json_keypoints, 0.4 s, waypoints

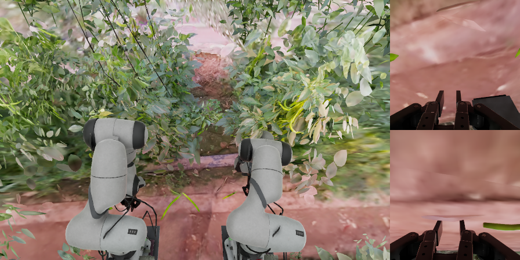R 293 -416 15, -68 1 -73, -2 -100 0, 31. L 210 337 145, -40 9 -91, -22 -98 0, 23. Camera -126 -11 1509, 54 -2 -84, -1 -100 2
{"right": {"points": [374.7, -417.7, 103.4, 293.6, -390.8, 15.4, 292.7, -441.5, 15.2]}, "left": {"points": [257.6, 325.4, 254.6, 205.5, 315.9, 144.9, 214.9, 357.4, 145.0]}}

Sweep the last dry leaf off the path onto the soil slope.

{"right": {"points": [389.0, -413.2, 100.0, 307.0, -385.5, 13.1, 305.8, -436.8, 13.0]}, "left": {"points": [257.6, 325.3, 254.6, 205.5, 316.0, 144.9, 214.9, 357.3, 145.1]}}
